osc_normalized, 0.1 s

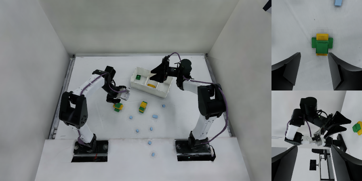R 365 -65 248, 16 99 2, 5 1 -100, 67. L 280 148 102, -13 -51 -85, -93 36 -7, 58. Camera -179 38 963, 52 0 -86, -1 -100 0

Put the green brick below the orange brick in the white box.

[0.001, 0.000, -0.003, 0.000, 0.000, 0.000, -0.43, 0.000, 0.000, 0.000, 0.000, 0.000, 0.000, -0.23]
